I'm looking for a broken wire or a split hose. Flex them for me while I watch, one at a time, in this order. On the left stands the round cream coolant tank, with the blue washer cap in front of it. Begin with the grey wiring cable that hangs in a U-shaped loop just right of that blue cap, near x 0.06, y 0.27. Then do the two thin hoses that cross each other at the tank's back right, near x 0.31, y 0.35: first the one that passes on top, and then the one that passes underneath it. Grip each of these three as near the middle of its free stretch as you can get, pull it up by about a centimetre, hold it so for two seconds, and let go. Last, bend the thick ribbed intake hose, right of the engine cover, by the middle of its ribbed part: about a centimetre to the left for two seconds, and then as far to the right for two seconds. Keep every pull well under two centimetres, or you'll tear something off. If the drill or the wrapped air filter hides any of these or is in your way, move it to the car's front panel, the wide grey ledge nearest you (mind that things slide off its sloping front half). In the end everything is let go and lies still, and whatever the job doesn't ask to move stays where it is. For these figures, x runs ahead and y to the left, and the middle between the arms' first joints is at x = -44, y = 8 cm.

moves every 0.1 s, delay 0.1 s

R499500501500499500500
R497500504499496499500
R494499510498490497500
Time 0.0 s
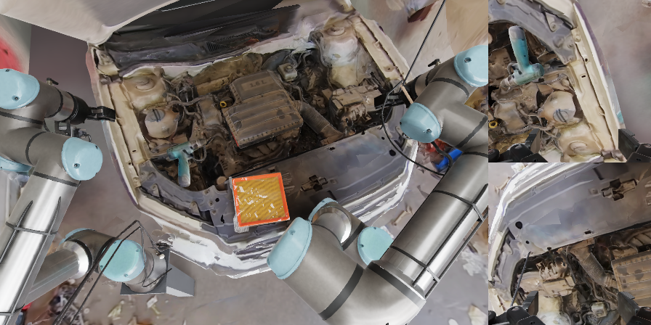C559 R610652393502587549400503497088 L385654384497587549400499495088

R490499517497484495500
R485498525497476492500
R479499533496469490500
R472500541496462488500
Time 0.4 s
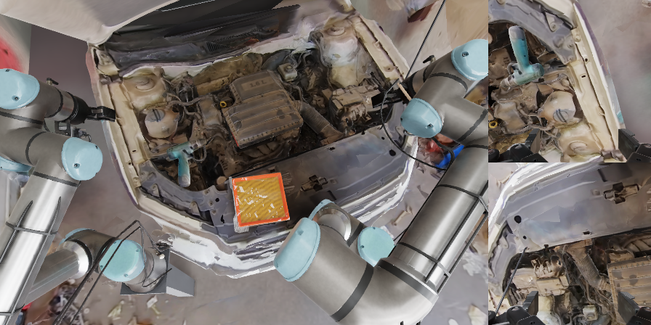C559 R607652397499588547402508483088 L385654384497587549400499495088

R464503548495456487500
R454506555495449485500
R443510561495444483500
R431514566495439482500
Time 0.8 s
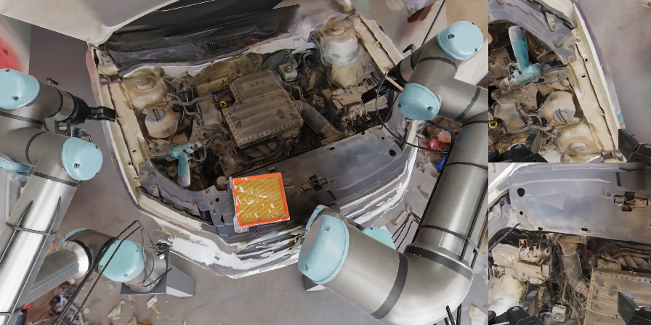C559 R598653408492590542417517447088 L385654384497587549400499495088

R418520569496435481500
R404526570497431481500
R389533569497428480500
R410527552498444485500
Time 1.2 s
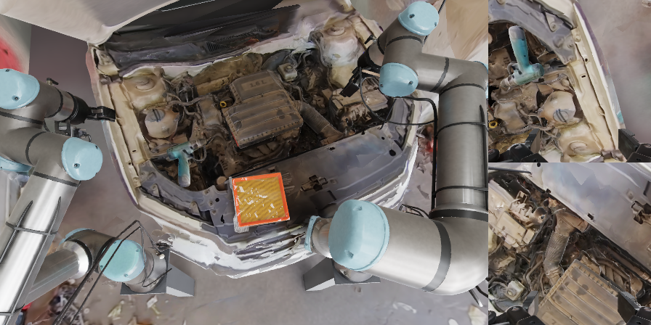C559 R577658424486593533460525412088 L385654384497587549400499495088

R398533548499442485500
R386539542500439485500
R407532532500452488500
R389540528500446487500
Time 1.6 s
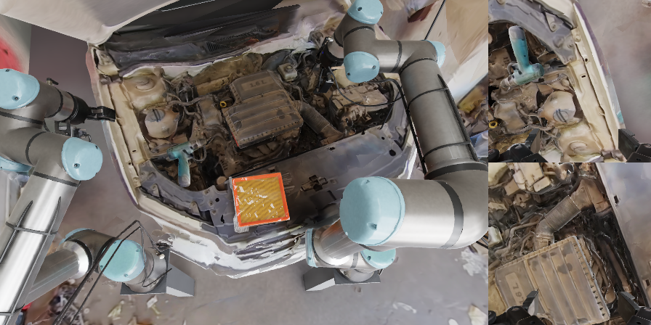C559 R552666434484596525510526404088 L385654384497587549400499495088

R374548522501442486500
R396540515501453489500
R379548508501447488500
R367555499501443488500
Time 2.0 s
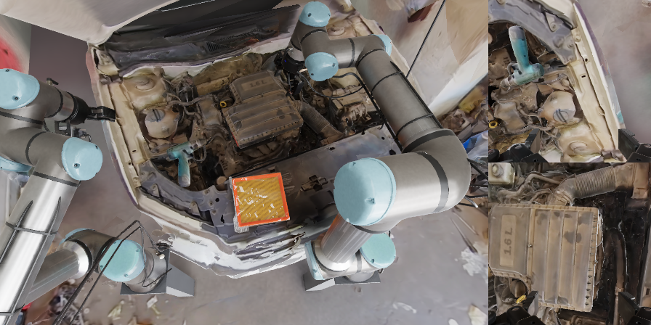C559 R526676438484597518551524418088 L385654384497587549400499495088

R392545496501454490500
R378553487501449489500
R370559476502446489500
R396548478501457491500
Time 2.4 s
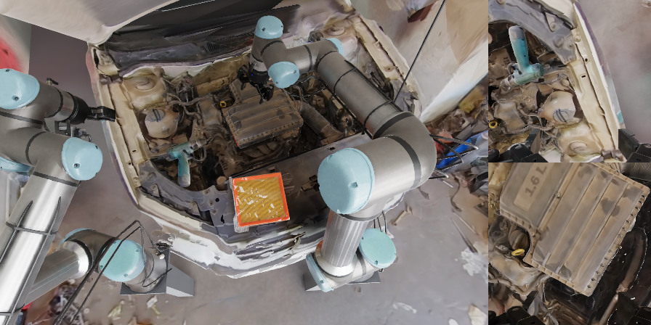C559 R497688436487598513583518447088 L385654384497587549400499495088

R386555468502453491500
R383559458502452491500
R407548465501462493500
R403552456501459493500
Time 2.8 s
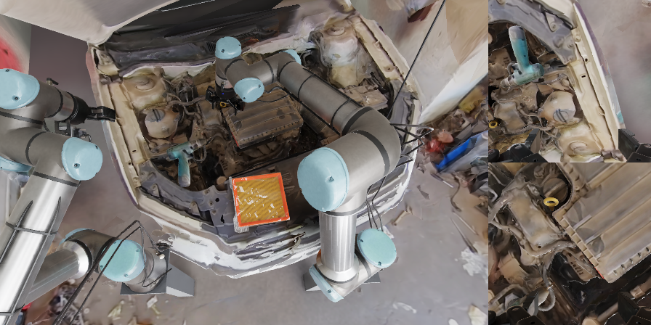C559 R470702427490599510598512483088 L385654384497587549400499495088

R404554450501459493500
R403556444502458492500
R407556441502460493500
R419551444502464493500
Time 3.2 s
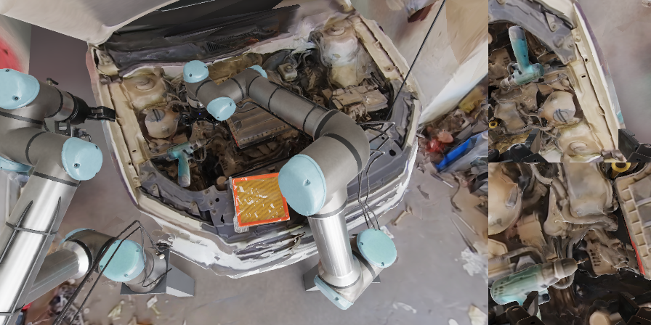C559 R448714414493599508598506517088 L385654384497587549400499495088

R434542451501471495500
R453531463501478496500
R470520476500486498500
R482512486500492499500
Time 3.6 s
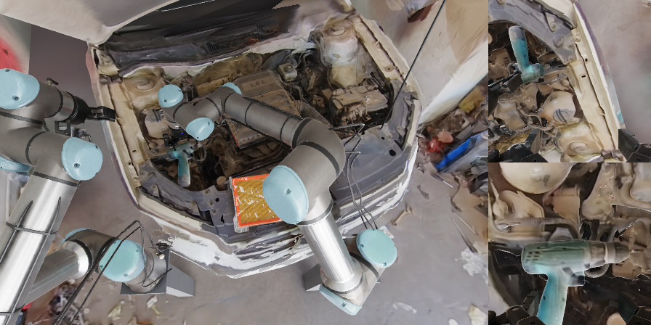C559 R434724403495600508592502539088 L385654384497587549400499495088

R490506493500496499500
R495503497
R497502499
hold
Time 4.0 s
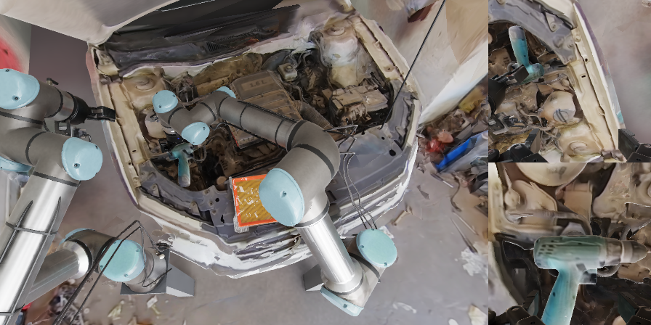C559 R432725401495600508591501542088 L385654384497587549400499495088

hold
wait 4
R500505501
R499511502499500499500
R498517503
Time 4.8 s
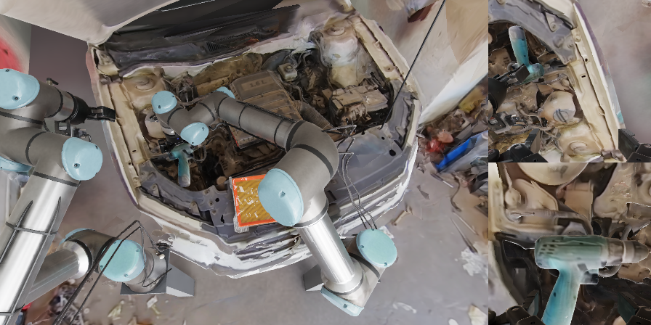C559 R432726401496600508591501542088 L385654384497587549400499495088

R498521504498500498500
R497522505498501498500
R497523505497501498500
R498524505497501498500
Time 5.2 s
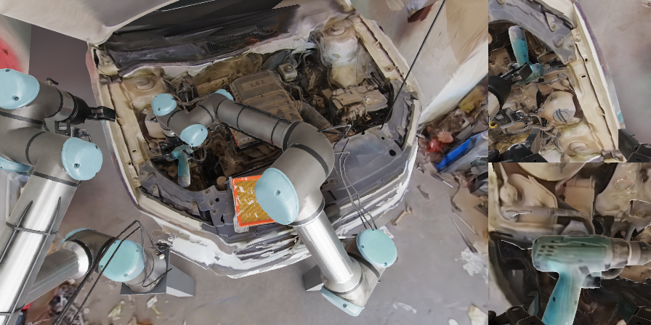C559 R431731401497600506591500542088 L385654384497587549400499495088

R498524504498501498500
R499523504
R500521503
R500519503
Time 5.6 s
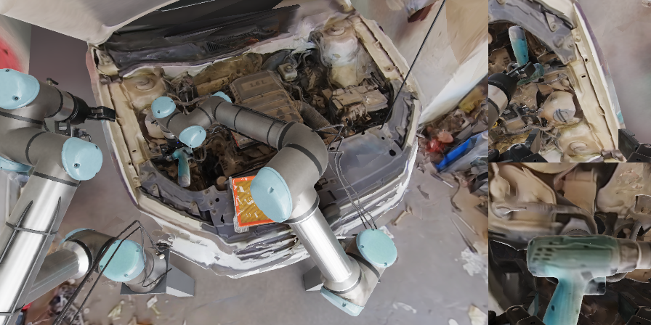C559 R430737402499600504591499542088 L385654384497587549400499495088

R500517502
R501517501
R501515501
R501514501
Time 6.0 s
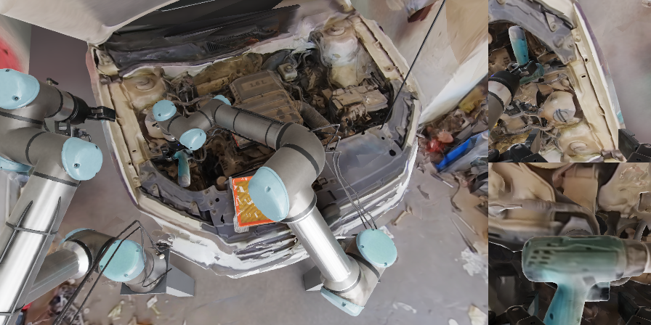C559 R430740402499600505591499542088 L385654384497587549400499495088

R501513501
R501512502
R501510502
R501509502
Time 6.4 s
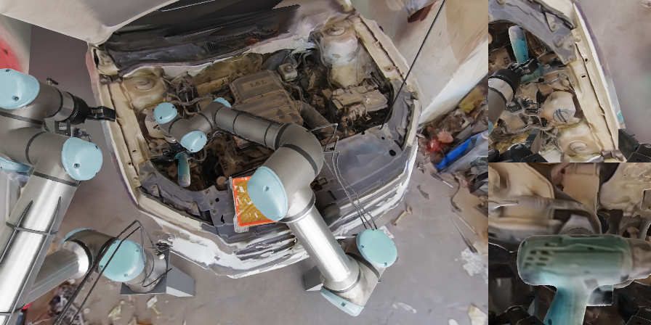C559 R430743402499600505591499542088 L385654384497587549400499495088

R501508502
R501508501
R501507501
R501506501
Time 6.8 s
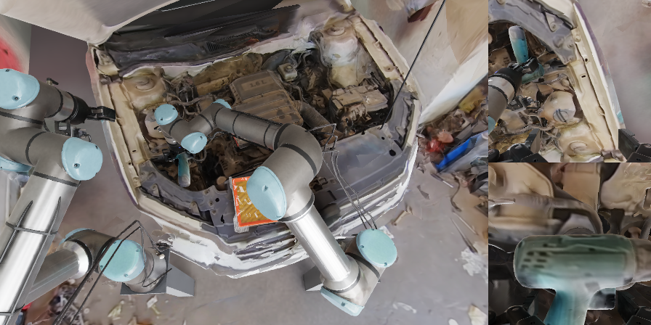C559 R430745403499600505591499541088 L385654384497587549400499495088

R501506501
R501505501
R501505501
R501505501
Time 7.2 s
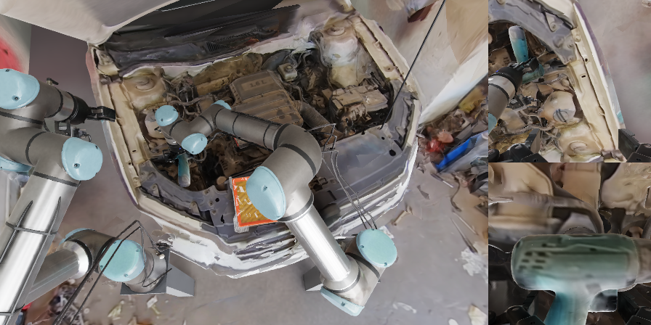C559 R430746403499600505591499541088 L385654384497587549400499495088

R501505501
R501505501
R501505501
R501504501
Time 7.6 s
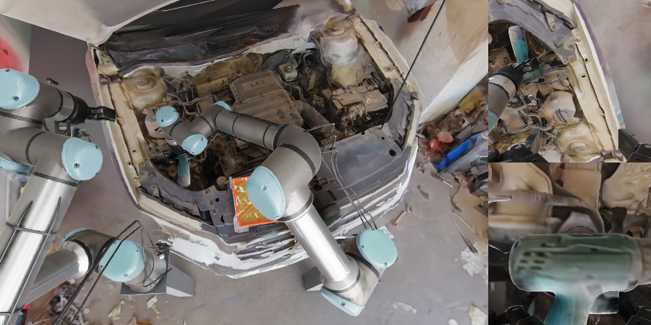C559 R430747403499600505591499541088 L385654384497587549400499495088

R501503501
R501500501500500500460
R501499501500500500460
R501498501500500500460
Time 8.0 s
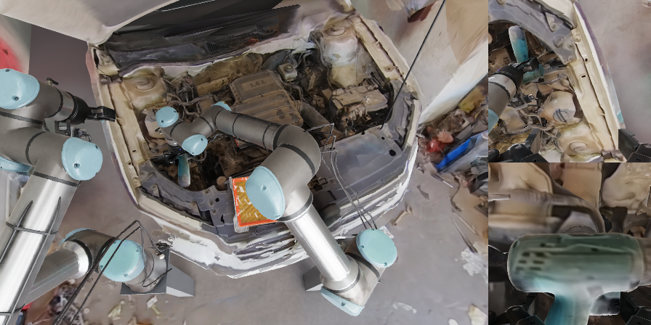C559 R430748403499600505591499541088 L385654384497587549400499495088

R501497501
R500497501500500500460
R501498501500500500460
R500498501500500500460
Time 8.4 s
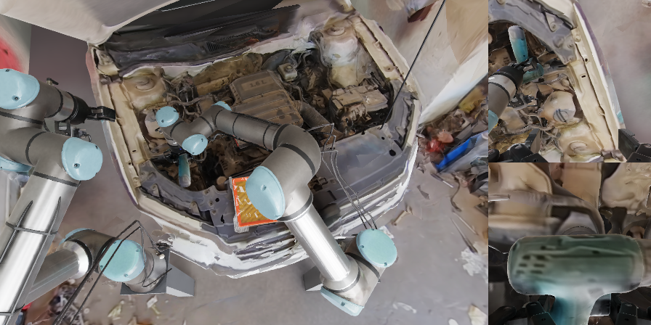C559 R430748403499600504591499542065 L385654384497587549400499495088

R500498501500500500460
R500498501
R500498501
R500498501
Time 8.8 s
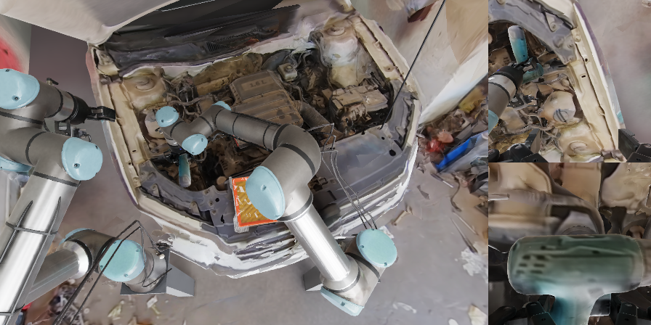C559 R430747403500600504591499542065 L385654384497587549400499495088

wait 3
R499497500
R499494500
R499489500
R500484500
R500475500
R500467499
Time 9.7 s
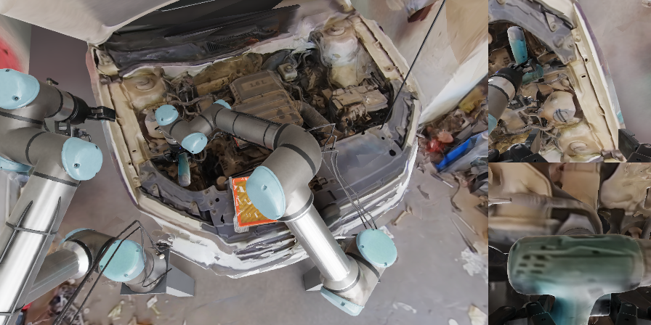C559 R430745403500600504591499542065 L385654384497587549400499495088

R501455498
R502445497
R505434496
R507426494
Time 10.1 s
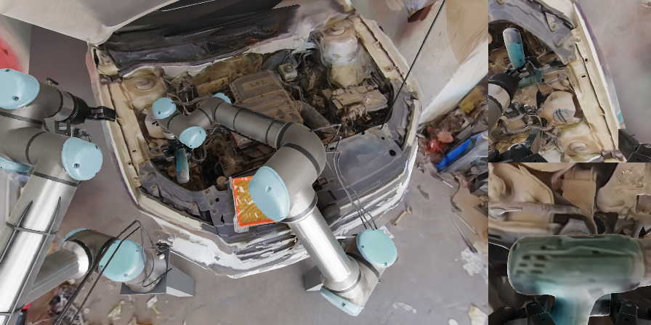C559 R431734403500600504591499542065 L385654384497587549400499495088

R513421492
R517418490
R524421488
R529424487
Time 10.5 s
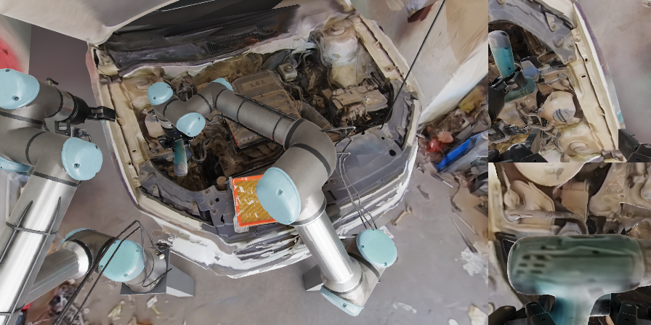C559 R434715401499600504591499542065 L385654384497587549400499495088

R534432488
R538440489
R530457492
R522473494
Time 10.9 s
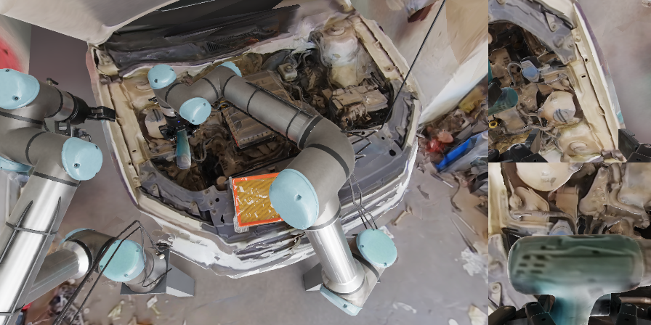C559 R442699399499600505591499541065 L385654384497587549400499495088

R513486496
R507494498
R503498498
R502499499
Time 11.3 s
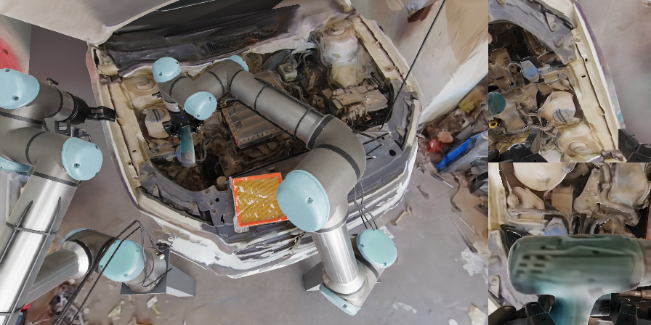C559 R445695398499600505591499541065 L385654384497587549400499495088

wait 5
R502501503500501501490
R510504510499506501490
R523507522499513502490
R541511536499521504490
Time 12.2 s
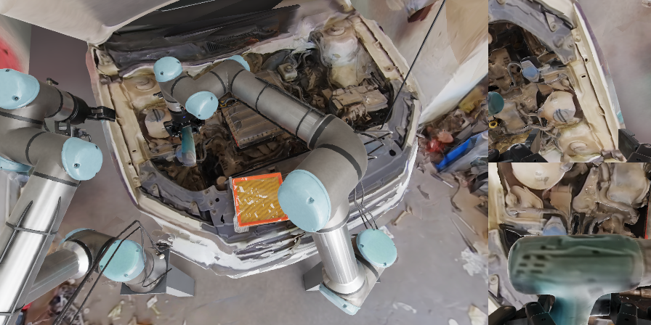C559 R447696399499600504592499539065 L385654384497587549400499495088

R560516549498530505490
R580521560498539507490
R600526567497548508490
R618530569496556509490
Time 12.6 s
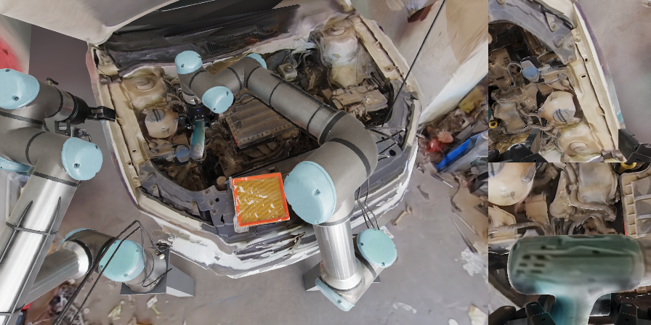C559 R461700412496600503599504514065 L385654384497587549400499495088

R596524553497545507490
R608527550497549508490
R621530545496554509490
R598524534497544508490
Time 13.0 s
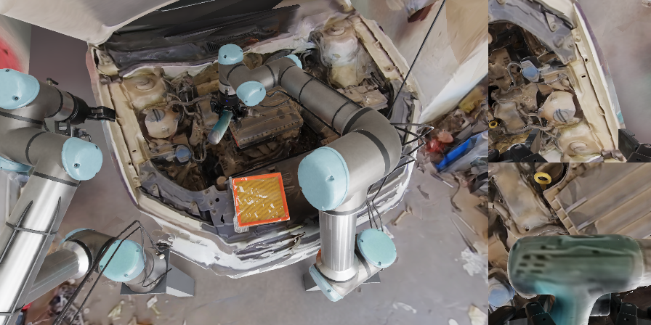C559 R487707427490599502596510472065 L385654384497587549400499495088

R616529530497552509490
R629533523496558511490
R605527516497548509490
R620531509497555511490
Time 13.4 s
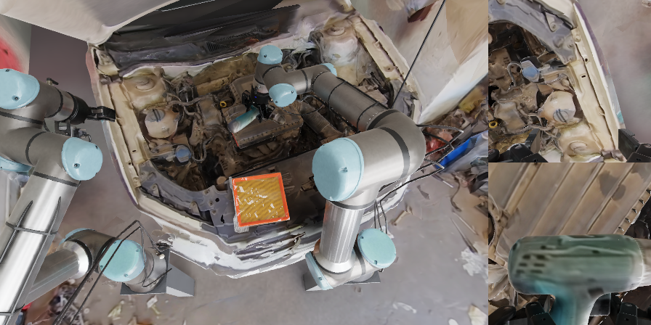C559 R515714435484599505573515433065 L385654384497587549400499495088

R628534498496561512490
R603527496497549510490
R613531486497556511490
R616534475497560513490
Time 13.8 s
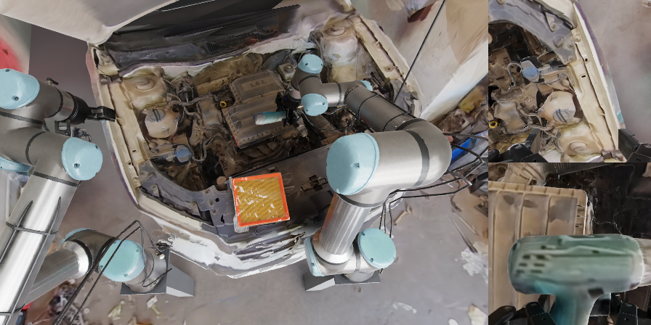C559 R542721437479597510536517408065 L385654384497587549400499495088

R623538464496567515490
R597530468497554513490
R594531460497556514490
R587531453498557514490
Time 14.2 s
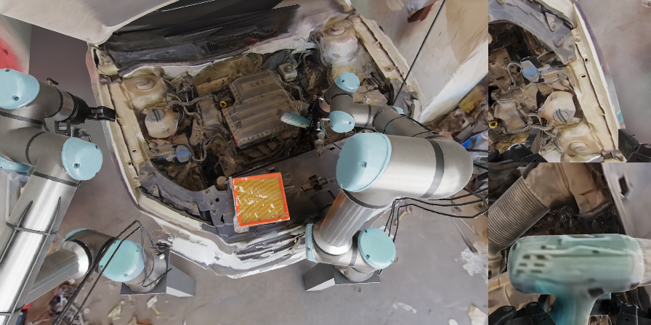C559 R570729430475595518485515402065 L385654384497587549400499495088

R585532446498560516490
R579533441499561516490
R569531440499559517490
R557528442500555516490
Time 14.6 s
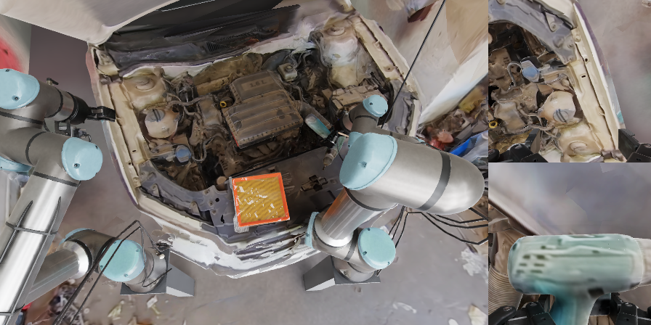C559 R590737418475593529439508421065 L385654384497587549400499495088

R546525448500549515490
R535521455501542512490
R525516464501533510490
R517511475501524507490
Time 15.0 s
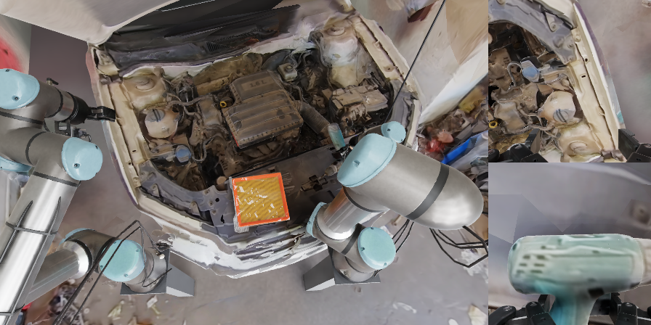C559 R602743406478590538413499451065 L385654384497587549400499495088

R510507484501515505490
R505504491500509503490
R502502496500504502490
R501501498
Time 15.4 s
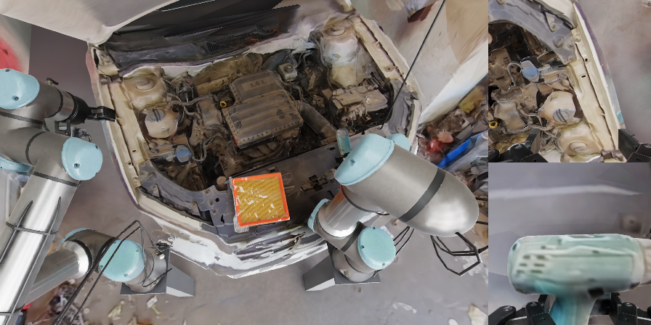C559 R604744403479589541408496462065 L385654384497587549400499495088

hold
hold
hold
hold
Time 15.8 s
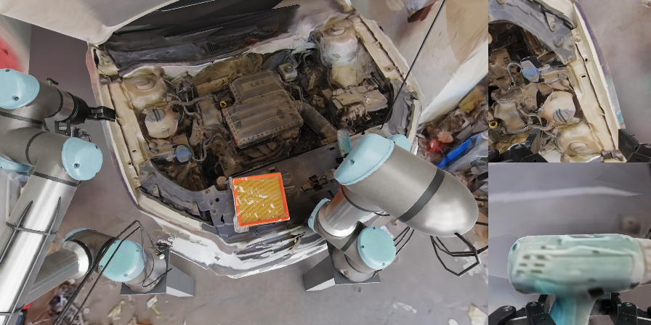C559 R604744402479589541407495463065 L385654384497587549400499495088

R500501501
R500502501
R500503501
R500504501
R500504501
R500504500
R500504500
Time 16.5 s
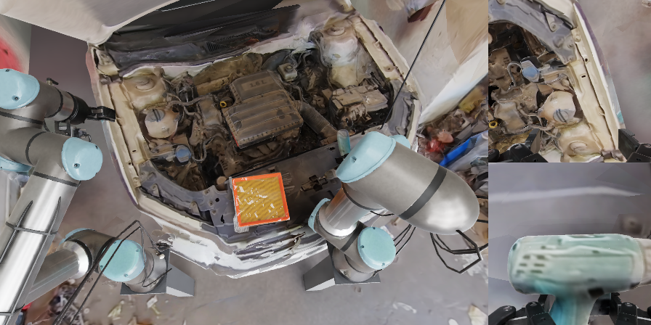C559 R604745403479589541407495463065 L385654384497587549400499495088

R500504500
R500503500501501499490
R500503500
R500504500
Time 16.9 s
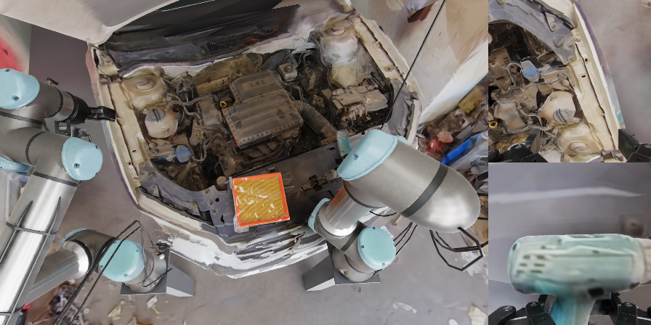C559 R604746403479589541407495463065 L385654384497587549400499495088

R500504500
R500504501
R500504501
R500504501
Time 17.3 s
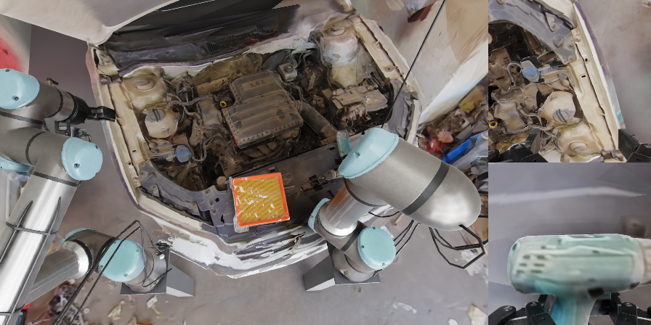C559 R604747403479589542407496463065 L385654384497587549400499495088

R500504500
R500504500
R500504500
R500504500
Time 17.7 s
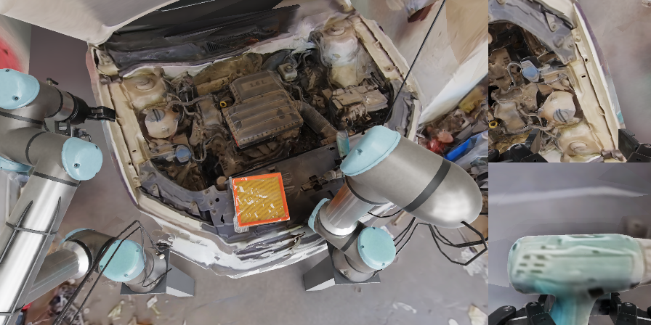C559 R604748403479589542407496463065 L385654384497587549400499495088

R500504500
R500504500
R500504500
R500504500
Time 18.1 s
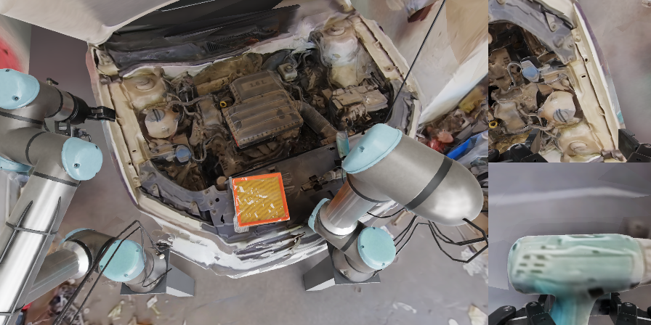C559 R604749403479589542407496463065 L385654384497587549400499495088

R500505500
R500505500
R500505500
R500505500
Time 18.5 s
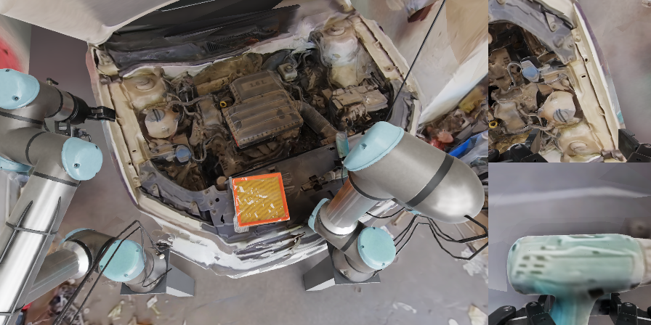C559 R604750403480588542407496463065 L385654384497587549400499495088

R500500500
hold
hold
hold
